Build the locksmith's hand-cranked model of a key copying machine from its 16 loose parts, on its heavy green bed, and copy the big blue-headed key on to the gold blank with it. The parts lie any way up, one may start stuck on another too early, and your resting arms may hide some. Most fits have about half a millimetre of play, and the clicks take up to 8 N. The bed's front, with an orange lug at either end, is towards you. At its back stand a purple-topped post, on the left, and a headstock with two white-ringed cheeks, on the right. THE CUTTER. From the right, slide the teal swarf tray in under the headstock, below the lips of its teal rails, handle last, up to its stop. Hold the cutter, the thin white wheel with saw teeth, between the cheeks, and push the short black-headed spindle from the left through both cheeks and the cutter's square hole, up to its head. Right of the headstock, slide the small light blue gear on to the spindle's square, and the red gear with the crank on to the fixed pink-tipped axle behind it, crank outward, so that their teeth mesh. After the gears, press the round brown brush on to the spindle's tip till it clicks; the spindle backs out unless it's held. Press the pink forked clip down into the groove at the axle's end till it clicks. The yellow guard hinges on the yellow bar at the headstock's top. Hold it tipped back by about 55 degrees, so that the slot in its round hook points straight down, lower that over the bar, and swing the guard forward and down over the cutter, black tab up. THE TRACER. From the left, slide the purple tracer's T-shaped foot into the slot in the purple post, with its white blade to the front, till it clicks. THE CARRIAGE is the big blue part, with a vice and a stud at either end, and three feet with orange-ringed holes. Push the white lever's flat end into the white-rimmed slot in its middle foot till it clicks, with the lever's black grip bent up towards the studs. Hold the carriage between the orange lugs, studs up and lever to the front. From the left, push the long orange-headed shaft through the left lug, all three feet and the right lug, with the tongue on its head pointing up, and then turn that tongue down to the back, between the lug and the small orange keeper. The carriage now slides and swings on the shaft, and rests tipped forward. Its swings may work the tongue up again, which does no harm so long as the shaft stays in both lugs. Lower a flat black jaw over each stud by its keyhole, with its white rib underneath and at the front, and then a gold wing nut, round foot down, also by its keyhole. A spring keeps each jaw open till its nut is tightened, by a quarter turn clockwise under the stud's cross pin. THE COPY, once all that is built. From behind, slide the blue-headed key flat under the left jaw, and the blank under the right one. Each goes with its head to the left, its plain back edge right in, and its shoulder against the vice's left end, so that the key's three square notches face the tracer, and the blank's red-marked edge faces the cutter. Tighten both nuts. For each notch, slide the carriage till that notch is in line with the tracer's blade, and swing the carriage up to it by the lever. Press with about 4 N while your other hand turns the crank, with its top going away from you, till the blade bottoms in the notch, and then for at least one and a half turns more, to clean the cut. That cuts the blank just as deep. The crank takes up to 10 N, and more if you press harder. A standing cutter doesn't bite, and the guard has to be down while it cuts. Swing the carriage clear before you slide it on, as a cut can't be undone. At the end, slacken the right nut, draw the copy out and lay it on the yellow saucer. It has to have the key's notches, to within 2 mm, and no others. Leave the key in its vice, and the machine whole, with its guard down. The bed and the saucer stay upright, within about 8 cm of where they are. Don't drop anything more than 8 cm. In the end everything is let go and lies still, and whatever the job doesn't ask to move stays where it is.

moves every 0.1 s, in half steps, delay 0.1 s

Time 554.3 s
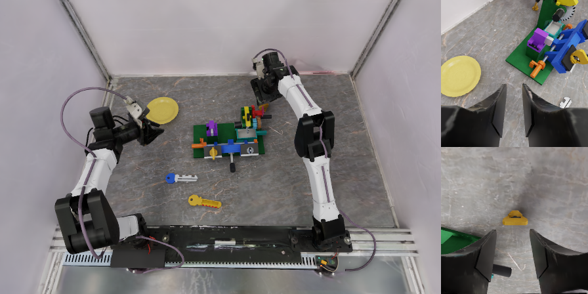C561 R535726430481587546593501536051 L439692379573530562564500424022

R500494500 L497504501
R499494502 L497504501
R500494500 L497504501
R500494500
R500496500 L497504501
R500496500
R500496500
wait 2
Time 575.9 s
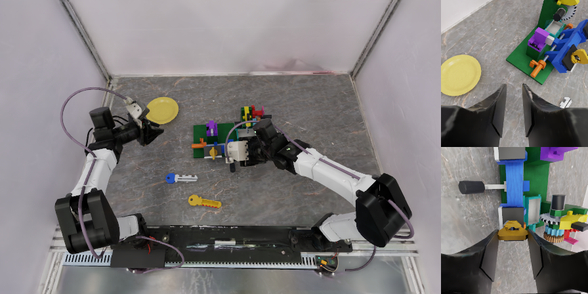C561 R515711364445573541497450586043 L439693379573530562565500424022

R507490490
R502484496
R499482502
R495482507505500504490
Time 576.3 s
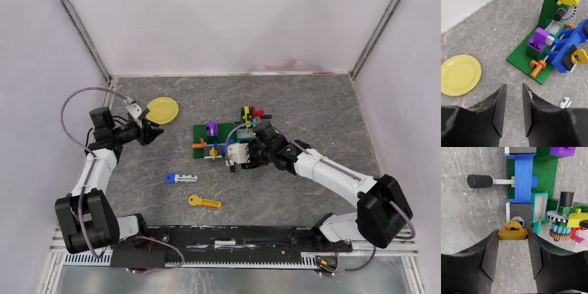C561 R516711362448576538495452588043 L439693379573530562565500424022

R493486506504500506490
R493492506
R494496504
R494498504
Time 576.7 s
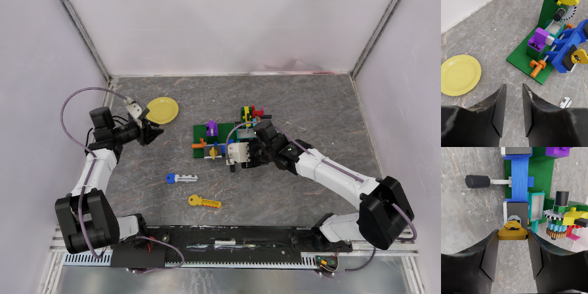C561 R516710362447575539496451587043 L439693379573530562565500424022

R494498504
R494498504
R495498502
hold
hold
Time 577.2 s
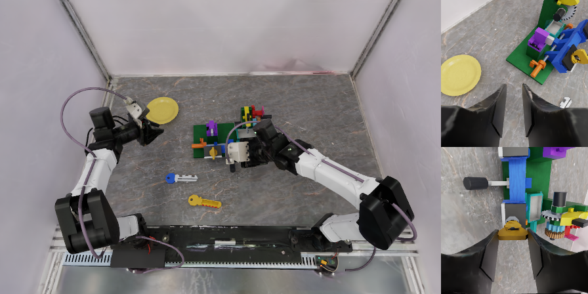C561 R516709363446574540497450587043 L439693379573530562565500424022

hold
R501504498
R501504498
R501504498
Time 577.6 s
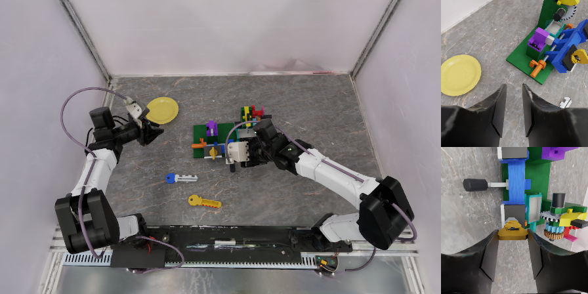C561 R515709363446574540497450587043 L439693379573530562565500424022

R501504498
R503504499
R503504499
R504508502
R506510502500500500490
R506510502
R504512502
R506510501
R506510501
R506512501
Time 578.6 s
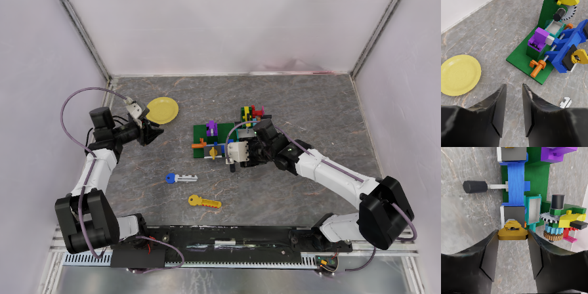C561 R515709363445573540497450586043 L439693379573530562565500424022

R506512501
R506510501
R506506501
R504504502
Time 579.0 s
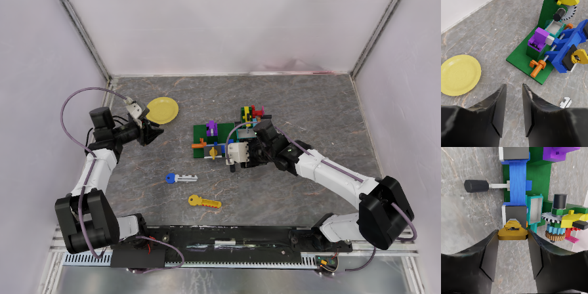C561 R515710363445573540497450587043 L439693379573530562565500424022

R504504502
R502502501
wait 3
R499502502
R498504504502500501490
R498506504
R498508506
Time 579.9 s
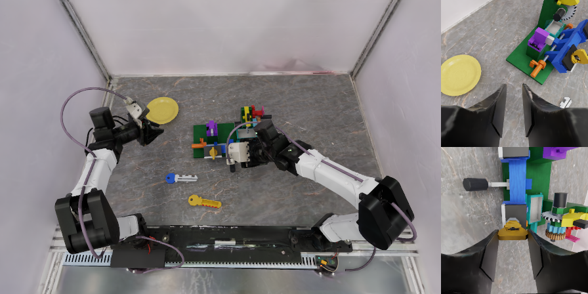C561 R516710363445573540497450587043 L439693379573530562565500424022

R499510506499502502490
R499510506
R499510506
R498512504499504502490
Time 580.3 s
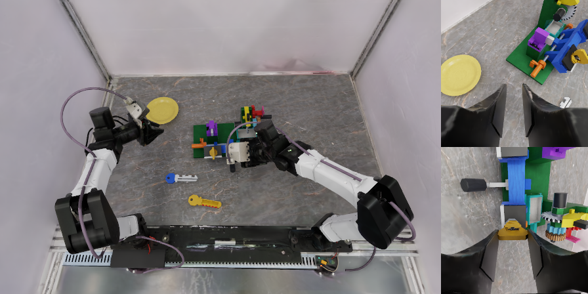C561 R516711364445573541498450586043 L439693379573530562565500424022

R498512506500502500490
R498512506498500499490
R498510506
R498506504
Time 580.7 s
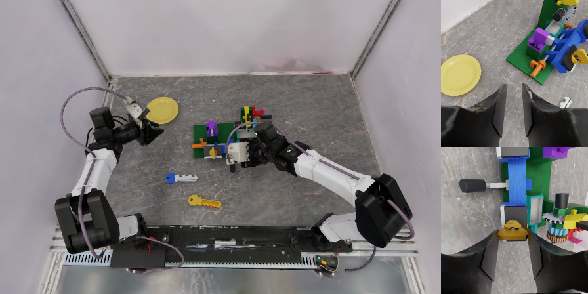C561 R515712364445573541498450586043 L439693379573530562565500424022

hold
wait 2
R499502502
R499504502499500497490
R498504504
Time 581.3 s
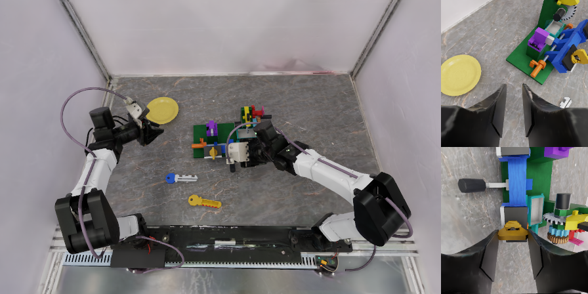C561 R515713365445573541498450587043 L439693379573530562565500424022

R498504504
R499504502
hold
hold
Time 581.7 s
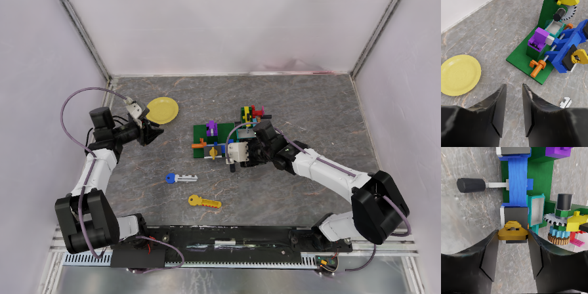C561 R515714365445573540497450587043 L439693379573530562565500424022

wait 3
R500500500501500498517
R500502500501498498517
R500500500501500498517
hold
R499494502
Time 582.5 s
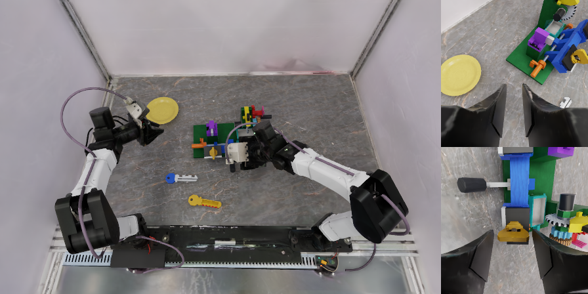C561 R515715365446574540497451587059 L439693379573530562565500424022

R499494502
R499494502
R501494503
R501494503
R501494503
R500496500
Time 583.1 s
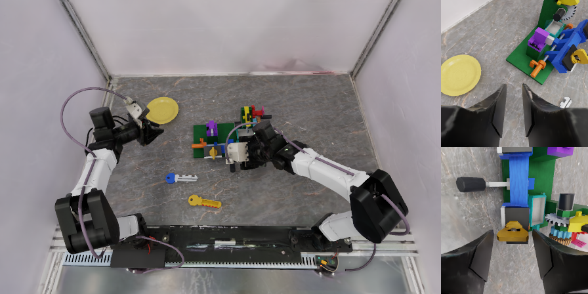C561 R515715365446574540497450587059 L439693379573530562565500424022

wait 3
R503480488 L511522494493502512539
R507464479498500499500 L524546489486506522539
R515444480494506508500 L533566479479510534529
R521432487492512518500 L534574475478514543500
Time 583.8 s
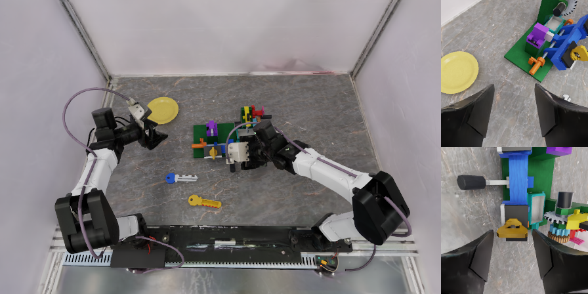C561 R516712365447574541497450587059 L440696377572535560564499423060

R529450504486520529500 L523570471480516548500
R535474515478526536500 L514564467483518551500
R539494525474528541500 L509558463484520552500
R534498527475528544500 L506556459484522552500
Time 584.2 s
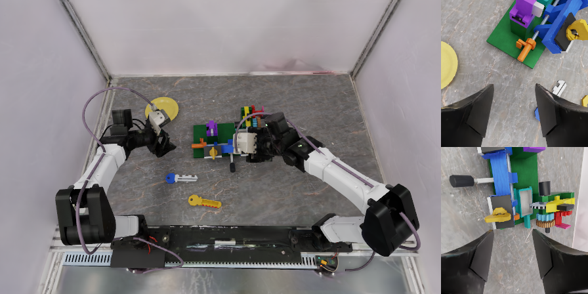C561 R521703367443569545510452587059 L447706372569554547556501417061

R530492528477526549500 L502550455487526551500
R530490528480524552500 L496546453487528551500
R535490526482522553500 L492540451488530549500
R538488523484522554500 L490534452488532549500
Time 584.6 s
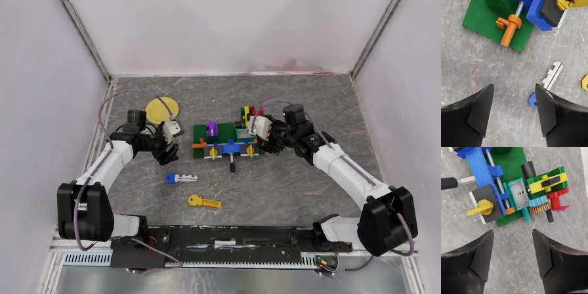C561 R529702373438562548532464588059 L449714365561571534544505410061

R542480520487520555500 L486530451489534547500
R544474519489520556500 L484524450489534547500
R550470515491518557500 L480520450488536545500
R551470513492516555500 L479516452488536543500
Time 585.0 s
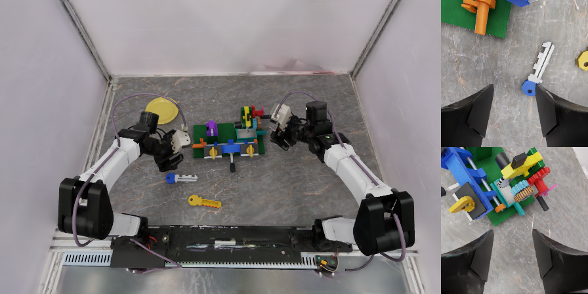C561 R539700378433551555552478583059 L449718358550584520528506404061

R532478503493508543500 L480510465492528534500
R525478498494506539500 L480506465492528534500
R518480493496502535500 L481504468493528532500
R521486492496502531500 L483500473493526527500
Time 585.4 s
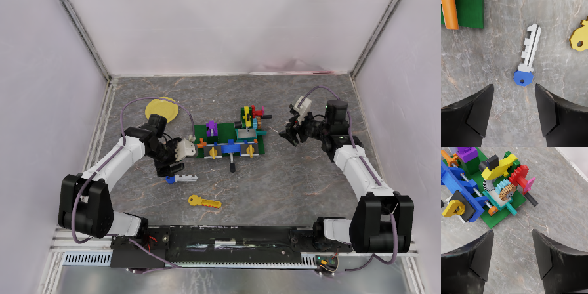C561 R546697380431539560562490578059 L448721352540591510514504401061

R521490492497502527500 L482506475494526525500
R515490489497500523500 L481512479494522524500
R514494488498500521500 L482514481495520522500
R509496489497500516500 L487510486497516518500
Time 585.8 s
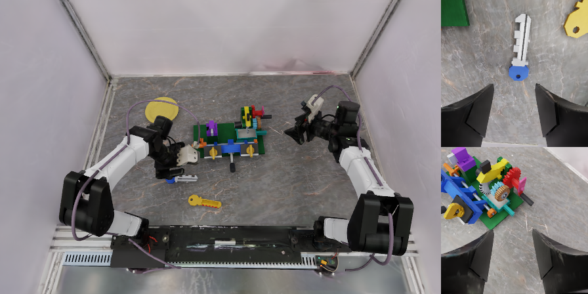C561 R551695381430533563566496575059 L446722350532595504503503400061

R500498489498498514500 L486512487496512514500
R494502489497496512500 L487516490498508510500
R494504489498496510500 L487520490497506507500
R496506490497498507500 L487526490497504507500
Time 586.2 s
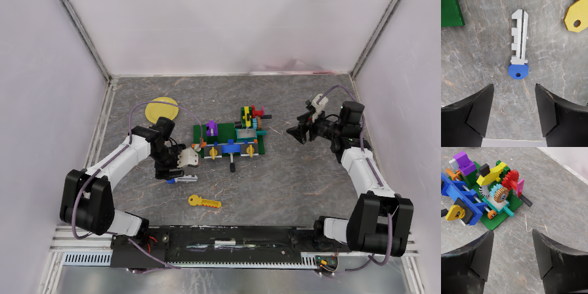C561 R552693381429530563566499575059 L446723349529596503499503400061

R498508488497498507500 L488526488495504507500
R499506491498498506500 L491522492497504507500
R498500495 L492516494498504506500
R499498497 L492512494498504506500
